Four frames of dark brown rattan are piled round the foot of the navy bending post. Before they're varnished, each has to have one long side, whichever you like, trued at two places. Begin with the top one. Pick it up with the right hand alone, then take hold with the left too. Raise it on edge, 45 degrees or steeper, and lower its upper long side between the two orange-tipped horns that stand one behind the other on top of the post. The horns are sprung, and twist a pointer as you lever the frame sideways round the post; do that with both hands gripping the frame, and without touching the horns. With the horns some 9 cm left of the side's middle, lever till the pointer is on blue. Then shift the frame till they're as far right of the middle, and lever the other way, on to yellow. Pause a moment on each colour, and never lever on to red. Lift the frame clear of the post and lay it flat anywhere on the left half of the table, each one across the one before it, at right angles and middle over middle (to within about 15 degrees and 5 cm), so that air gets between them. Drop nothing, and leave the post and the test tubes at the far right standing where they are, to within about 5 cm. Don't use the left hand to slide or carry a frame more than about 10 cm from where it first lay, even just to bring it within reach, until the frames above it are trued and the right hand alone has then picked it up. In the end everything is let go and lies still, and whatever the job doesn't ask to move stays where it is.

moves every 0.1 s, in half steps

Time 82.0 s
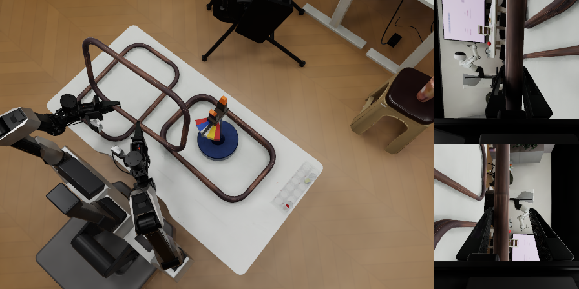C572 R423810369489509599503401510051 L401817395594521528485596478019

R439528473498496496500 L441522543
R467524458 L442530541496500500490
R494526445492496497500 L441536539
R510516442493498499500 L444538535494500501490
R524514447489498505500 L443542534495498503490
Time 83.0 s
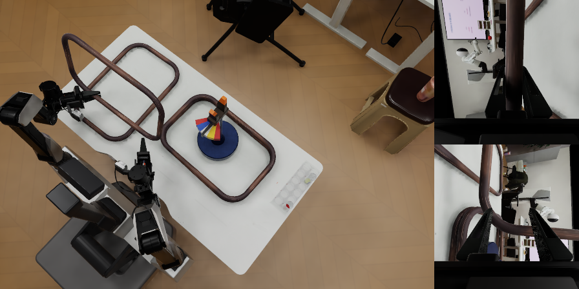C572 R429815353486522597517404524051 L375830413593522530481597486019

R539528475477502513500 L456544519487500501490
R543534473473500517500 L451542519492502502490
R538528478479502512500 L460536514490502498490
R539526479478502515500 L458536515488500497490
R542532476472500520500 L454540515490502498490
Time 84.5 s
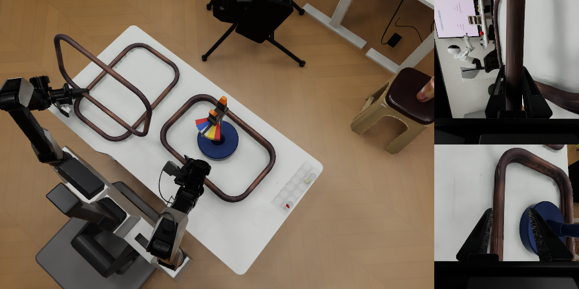C572 R466831338465563569557456569051 L357844422591528530475596488019

R559538461466504527500 L503500492493500494490
R555536461468502526500 L502502495
R549534464472502524500 L501500497
R530526475480502518500
R523522478483502515500
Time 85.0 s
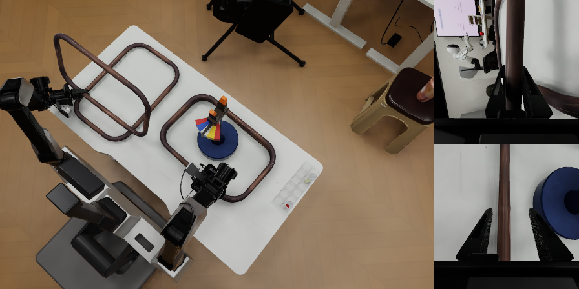C572 R480837331456569557564480574051 L357844422592527529477596485019

R518518476483500515500
R518518478483500515500
R514516482486500513500
R505512487490500511500
R500510487492498511500
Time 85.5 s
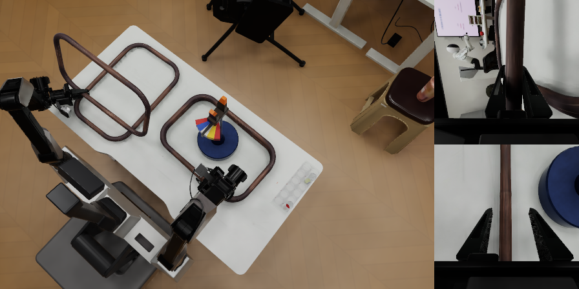C572 R485840328451571551566492575051 L357844422592527529477596485019

R499510487491498509500
R501512488491500509500
R500512487491498509500
R502510486491498509500
R498508490493500508500
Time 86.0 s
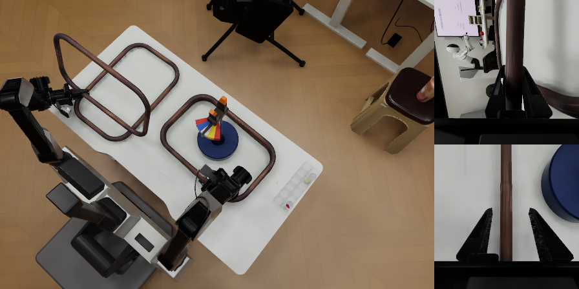C572 R488841326448571548566497575051 L357844422592527529477596485019

R492506493496500506500
R488506493496498506500
R488504493495498504500
R488504493495498504500
R489504494
R489504496
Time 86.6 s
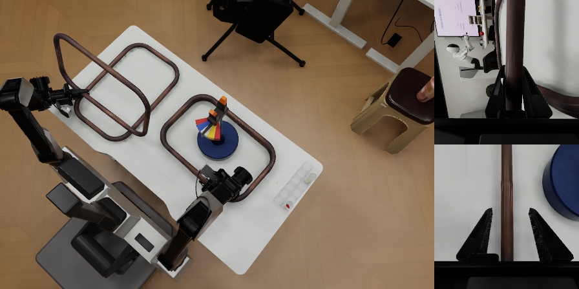C572 R488841326448571547566499575051 L357844422592527529477596485019

R494502496
R496502497
hold
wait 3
L498508501494502505490
L498514501486502509490
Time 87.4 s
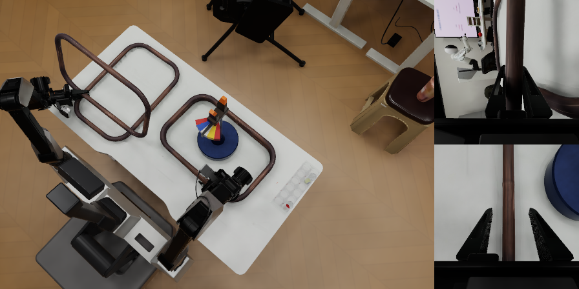C572 R487841325447571547566500575051 L357845421592529528475595481019

L496518506479502512490
L495520504476504514490
L498520505475504516490
L498518505475502516490
L499516503475502518490
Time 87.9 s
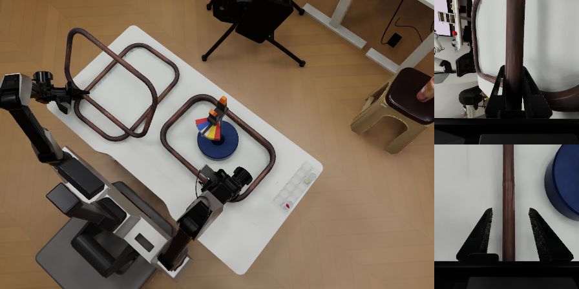C572 R487841325447571547566500575051 L356850421587546518463584461019

L501512502475502518490
L501510502475502518490
L501508502477502517490
L501508502477500517490
L501508502477500517490
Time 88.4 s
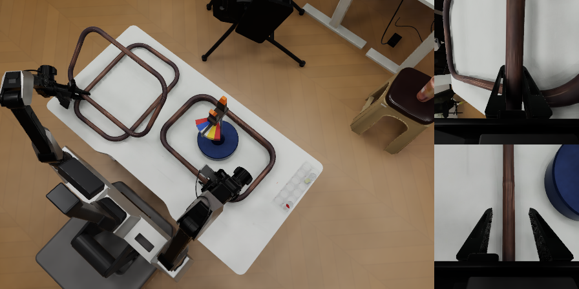C572 R487842325447571547566500575051 L355853420578562506452566443019

L500506500477502517490
L500506500478502519490
L501506502478502519490
L501506502479502517490
L501504502481502516490
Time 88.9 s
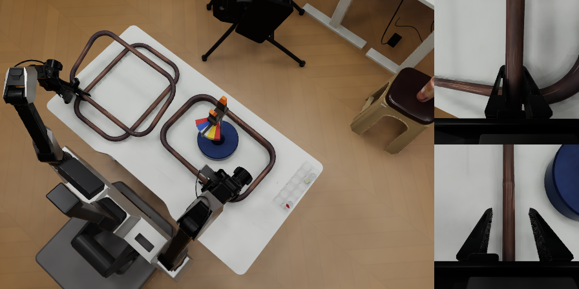C572 R487841325447571547566500575051 L354854419567573492444543429019

L499504503482502517490
L501504502482502517490
L501506502483504515490
L499506503484504514490
L499504503484504514490
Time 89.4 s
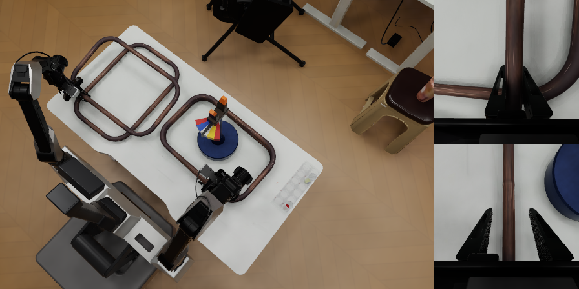C572 R487841325447571547566500575051 L353855418557579478440522423019

L499504503486504513490
L499504503486504513490
L499504503488502512490
L499504503490504511490
L499504503496504506490
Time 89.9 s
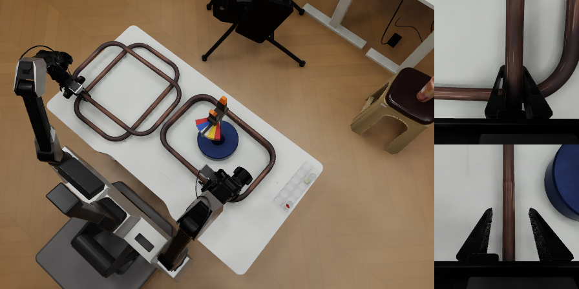C572 R487841325447571547566500575051 L353855418551581469439508421019

L499506503
L498506501
L497506499
L497506499
L497506499
L497504499
hold
L500502500501502502534
L500502500501502502534
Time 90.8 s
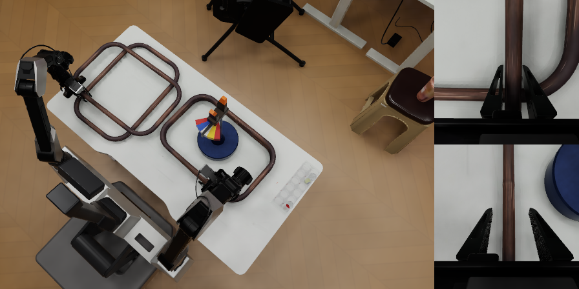C572 R487841325447571547566500575051 L353855418549581469438507422035

L500500500500500500527
L498500501500500500507
hold
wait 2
L491488504
L485474509
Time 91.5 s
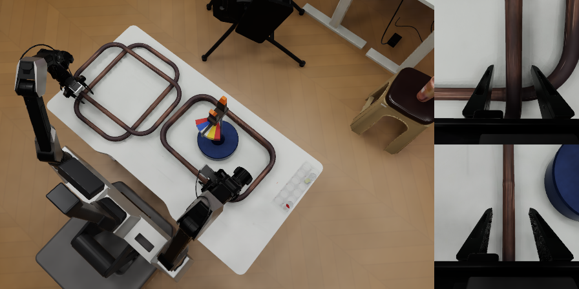C572 R487841325447571547566500575051 L353853419549581468437508423052

L475462516
L472456520
L474462519
L479468517
L489484510
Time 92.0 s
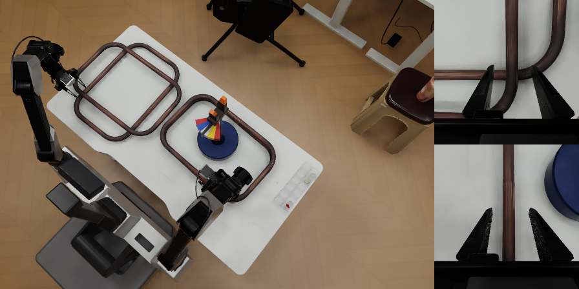C572 R487841325447571547566500575051 L348845422549581469437508423052

L495496504
hold
hold
R485518511 L520492486501500497500
R473536524 L541482474504500494500
R467540524 L560472463506502490500
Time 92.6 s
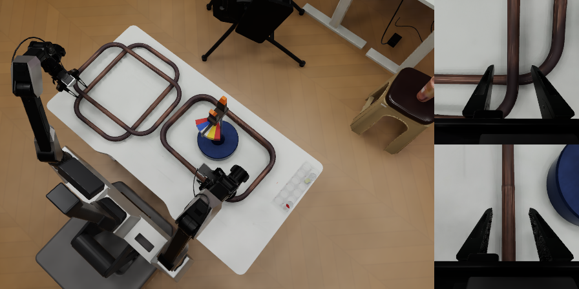C572 R484846328447571547566500575051 L352843420551581470438510422052

R470536521 L565466460508504489500
R474532521 L565468459508504489500
R484520512 L540482472506502495500
R487518510 L539482471506502495500
R488518512 L551476467505500491500
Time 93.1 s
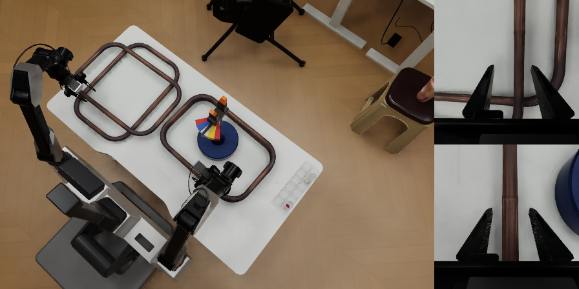C572 R479851332447571547566500575051 L364837413556579474439518423052

R484522514 L565470459506504490500
R489516510 L542478471507504492500
R497508504500500500460 L542480471507504492500
R501502502500500500460 L551478467506500493500
R503500501500502500462 L565474456508504489500
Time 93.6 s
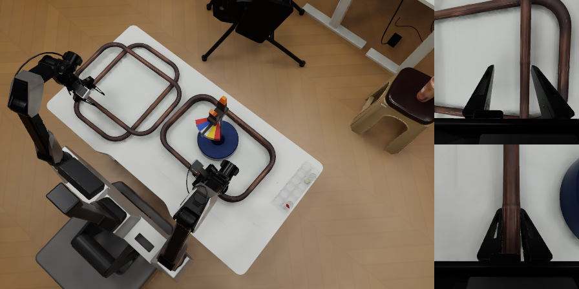C572 R477854333446570546566501575020 L376832406560577478440526425052

R503500501500502500479 L544478466507506492500
R503500501500500500482 L542482467506504493500
R503500501500500500482 L553482466505502491500
R503500501500500500482 L565478454508506489500
L542482467507504492500
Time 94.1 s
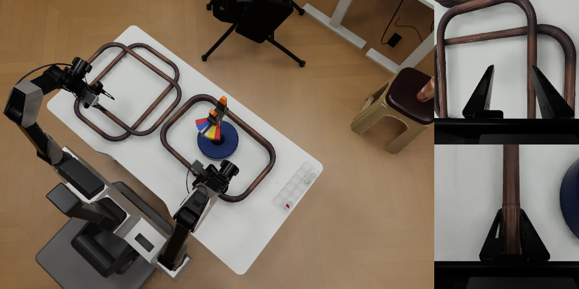C572 R477854333446570546566501575019 L389828398565574481440534427052

L542484467507504492500
L552486465506502490500
L565484454508506489500
L542488467506504493500
L542488467506504493500
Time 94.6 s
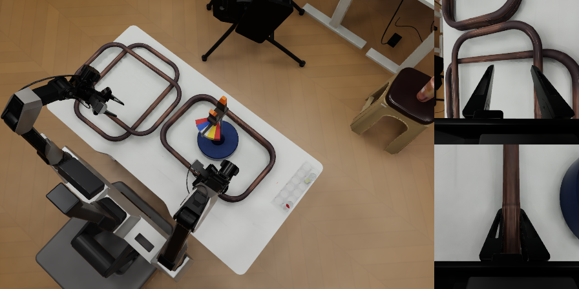C572 R477854333446570546566501575019 L401825391569570484442541430052

L552488465507502492500
L564484452508506489500
L541490465506506493500
L542492467506504493500
L552492465505500491500
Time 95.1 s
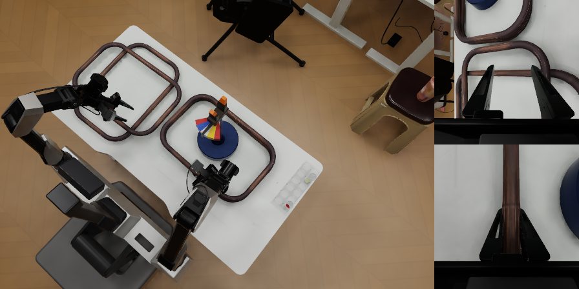C572 R477854333446570546566501575019 L413822384574566488445549432052

L565490450508506489500
L541496465506506493500
L542498467504504494500
L552498465506500493500
L566496451506504490500
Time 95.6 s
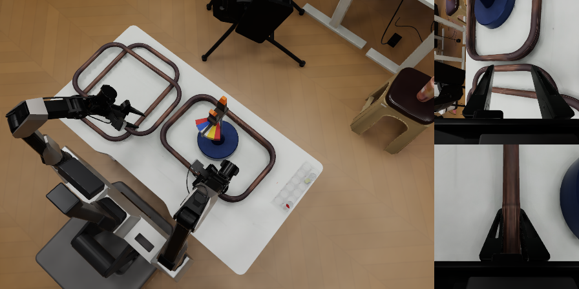C572 R477854333446570546566501575019 L426820376578561491448557436052

L543498464504506494500
L543498469504504494500
L555494466506502493500
L568494452506504490500
L546498465504504494500
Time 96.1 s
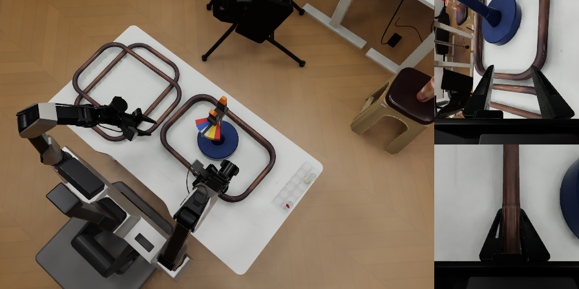C572 R477854333446570546566501575019 L438820368582557492450563441052

L540498468504504494500
L542496471506502493500
L546494465506504493500
L537500471503502496500
L528498480502502495500
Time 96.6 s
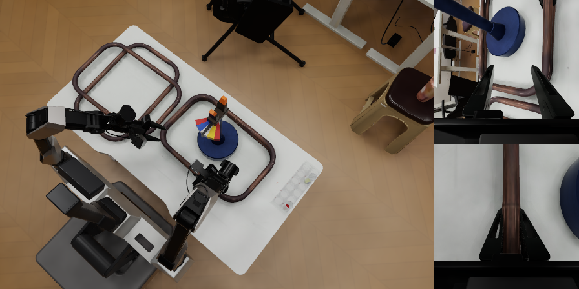C572 R478854333446570546566501575019 L447819362584553494453568444052

L523496483
L517498485
L517498485501500497500
L516498488
L514498487501502497500
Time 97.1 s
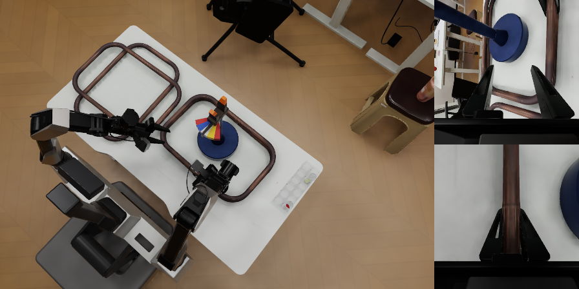C572 R478854333446570546566501575019 L452818360585552494454570445052

L515498489
L513498490
L507500492
L502500495
hold
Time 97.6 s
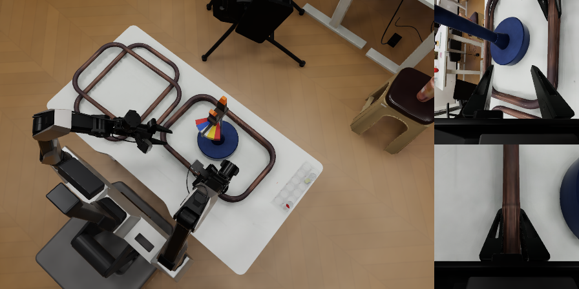C572 R478854333446570546566501575019 L454818359586551494455571446052

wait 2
R500494500505500496490
R499488498511502490490
R500480500517500485490
R501470502522500481490
R504466505525500477490
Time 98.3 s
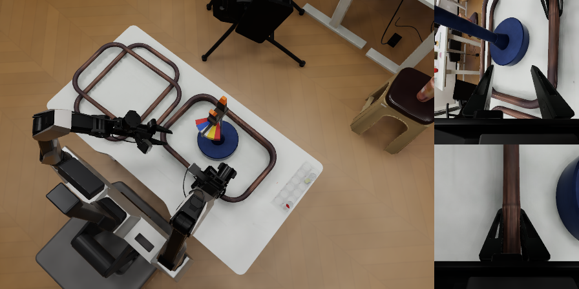C572 R478852332453571553566489574019 L454818359586551494454570445052

R507462510530500475490
R511460515531498477490
R511462515531498477490
R517458516531498477490
R518454516531498477490
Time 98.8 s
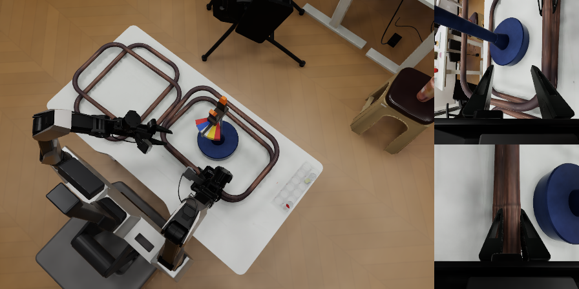C572 R480847334463567565561465571019 L454818358586551494454570445052

R522446518529498477490
R524442518527498478490
R528436518527498478490
R529432519526498479490
R530428521526498481490
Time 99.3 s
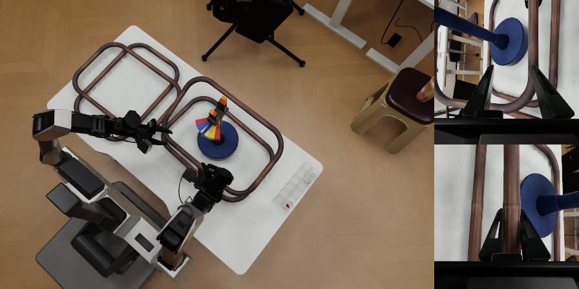C572 R485837337472559576552443564020 L454818358586551494454570445052

R530426521526496481490
R526436517524498484490
R520444515520498486490
R511462510514498491490
R506470508511500495490
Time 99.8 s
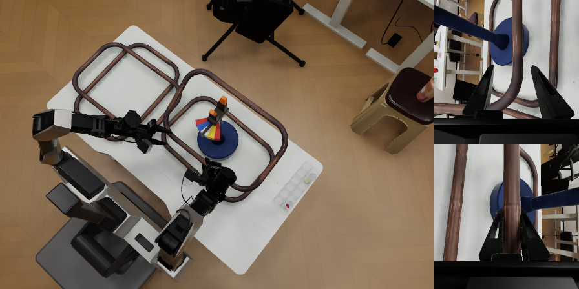C572 R488829339475553581546433558020 L454818358586551494454570445052

R505476506509500496490
R504478505507500497490
R504478505507500497490
R503478505507500497490
R503482505507500497490
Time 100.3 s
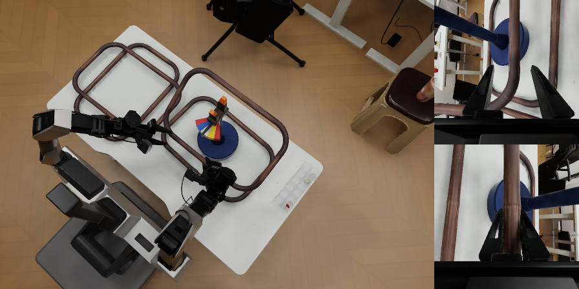C572 R489827340476551582546431556020 L454818358586551494454570445052

R502488504
R500496500
hold
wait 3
L513508500497500504500
L525516501492500506500
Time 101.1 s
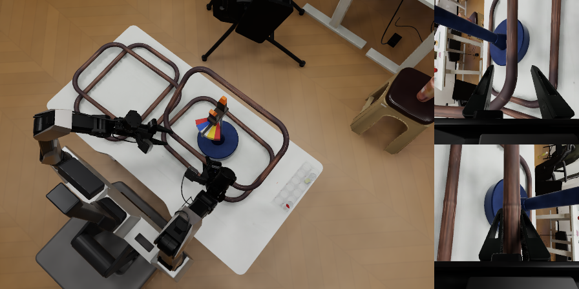C572 R489826340476550583545430555020 L455818358586551493454569444052

L542528500485502511500
L546534503484502514500
L535524508490500507500
L529518506
L525516501496500502500
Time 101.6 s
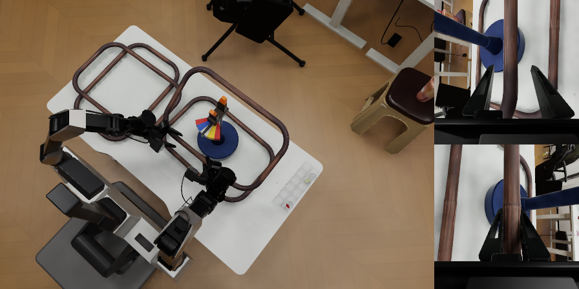C572 R489826340476550583545430555020 L463824358582556488449561439052

L526514499
L522516499
L513512499
L510508498
L512508497
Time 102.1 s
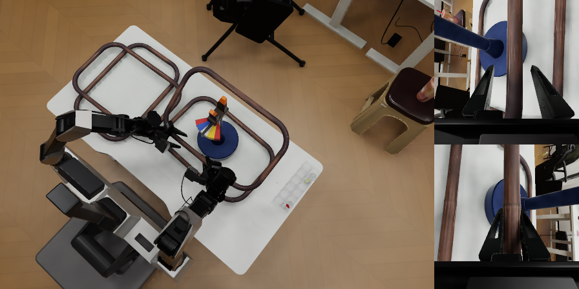C572 R489826340476550583545430555020 L467826358582556487449560439052

L514510498
L514512498
L513512499
L508508498
L504504500500500500460
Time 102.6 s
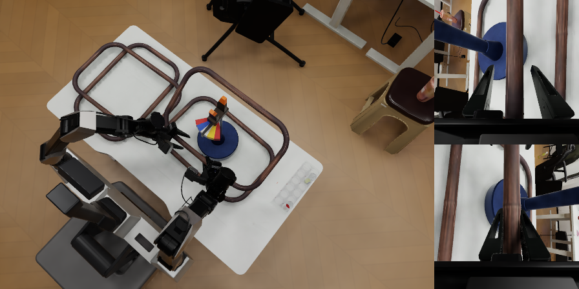C572 R489826340476550583545430555020 L469829358582556487449560439052

L502500499500500500460
L500500500500500500463
L501500502500500500480
L500500500500500500483
L501500502500500500483
L500500500500500500483
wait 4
R502484499503498496490 L502484499504500498490
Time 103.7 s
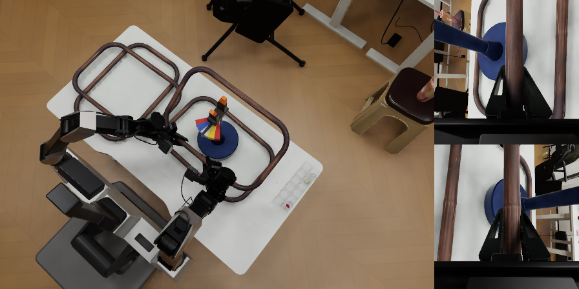C572 R489826340476550583545430555020 L470829357581556487449560439019

R504468498506498495490 L504468498506498495490
R507446497511498490490 L507446497511498490490
R507434497513498490490 L507436497513498490490
R506430490515498489490 L507432492515498489490
R507434486515498489490 L508434485515498489490
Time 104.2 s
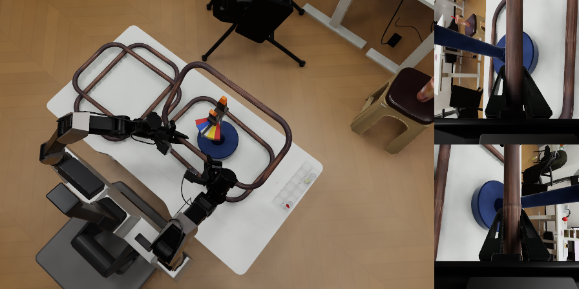C572 R491814338478544587539422549020 L471816356585552493454569444019

R505452464513498490490 L507452463513498490490
R506468446513498490490 L506466446513498490490
R502494439508500494490 L502492439508500494490
R499510445 L499508445
R499516456500500500490 L497516457502500499490
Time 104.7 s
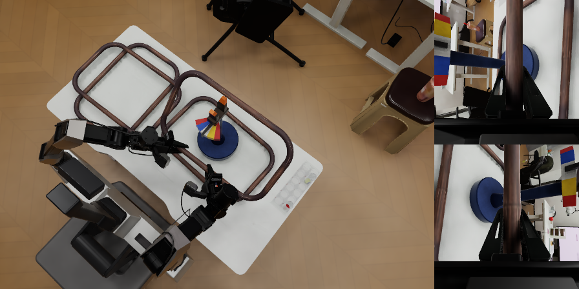C572 R492809327480539590534416543020 L472812344588547498459575449019

R499512465 L497512466
R498508477502500499490 L498508477
R498508481 L498508481502500499490
R499508483 L499506483
R499506485 L499504485
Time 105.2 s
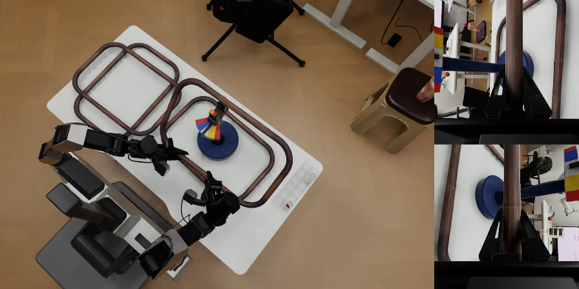C572 R491811321480538590533416543020 L472813339589546499459576449019

R499506485 L499506485
R499508485 L499506485
R499508483500500500490 L499508483502500499490
R499506487 L500506487
R499504494 L499504494
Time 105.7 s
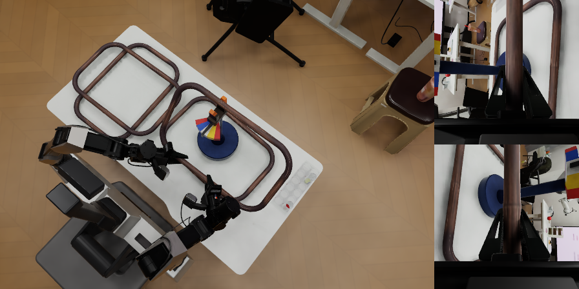C572 R491812318480537591532415542020 L472814336589546499460577450019

hold
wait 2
R500524496 L500522496
R499544494499498503490 L499542494
R499562494 L499560494499500503490
R498566496 L498564496
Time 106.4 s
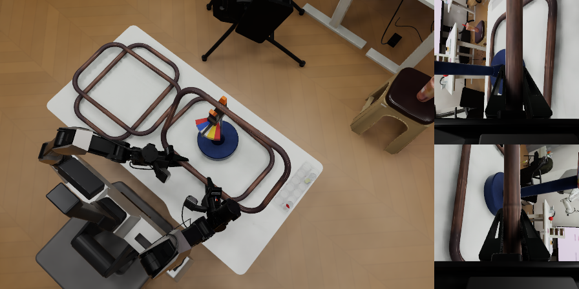C572 R491820317480538590532415542020 L472822335589546499460576449019

R497564499 L499562498
R497564499 L499562498
R487552501499506503490 L492550506501508502490
R478542504499512503490 L485540511501512502490
R462526504497518504490 L476524520499518503490
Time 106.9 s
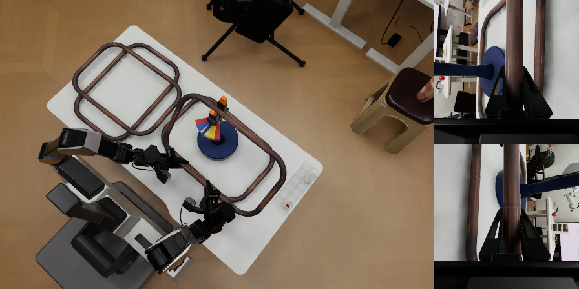C572 R489832318485538591536416541020 L471834336589546494457576451019

R456508510499520503490 L473508526501522502490
R451496514502522499490 L471496532500524500490
R452496516503522496490 L472496535500524500490
R454494519503520496490 L472498535500524500490
R455494521503520496490 L475496536502522499490
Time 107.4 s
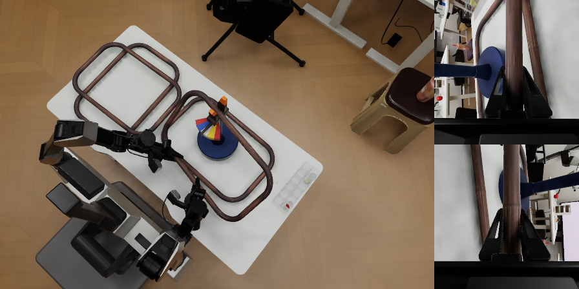C572 R479833321504539592544417533020 L464835343585547476447576462019

R457494522504520498490 L479494534502522499490
R460494523504518498490 L481494535500520500490
R461494525501518497490 L484496536500520500490
R464494526501518497490 L484496536500520500490
R475494518501510497490 L490496525502512499490
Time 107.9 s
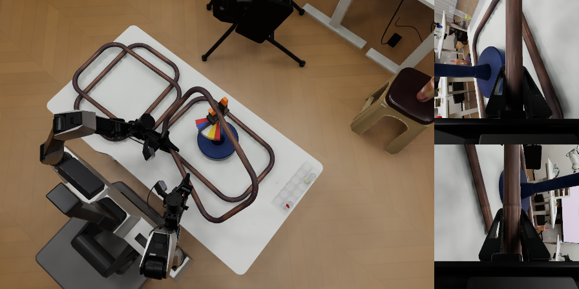C572 R470833325520539590549417526020 L460835349579547461441575471019

R479496517503508496490 L495496522501510497490
R482496517502512499490 L495496522501512497490
R483496519502510499490 L494494525501512497490
R487496515502508499490 L496494520501508497490
R489496514502508499490 L498496519501508497490
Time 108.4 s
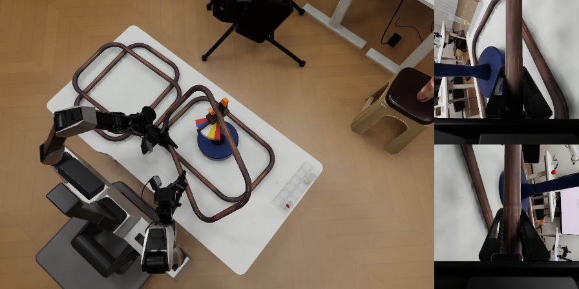C572 R467833328528539588550416521020 L458835353575547454439575477019

R489496514502508499490 L497496517500508500490
R489496514502508499490 L498496519499508498490
R489496514502508499490 L498494519501508497490
R493496512501506497490 L499496516
R495496509 L501496511
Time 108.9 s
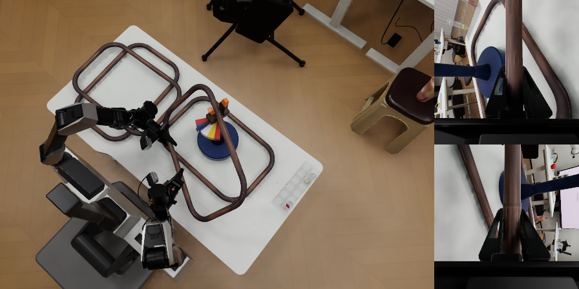C572 R465833330532539586551416519020 L457835355572547450437575480019

R498494505 L501498506
R500494504 L501498506
R500494504 L501498506
R500494504 L501496506
R500494504 L501498506
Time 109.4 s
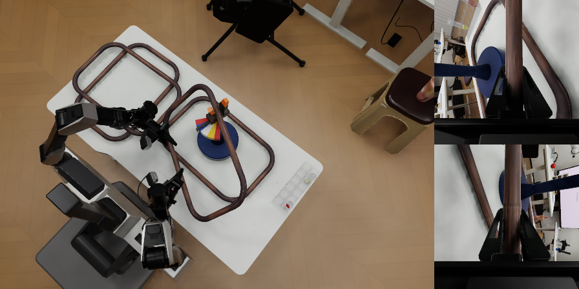C572 R465833330533539586551416519020 L457835356572547450437575480019

R500496504 L501498506
R500496504 L502498504
R501496502 L502498504
R501494502 L501496502
R501496502
R501496502
R501496502
R501496502
R501496502
R501496502
hold
R511496490501492502490 L506500489500492500490
R522496481501484502490 L509500476500482500490
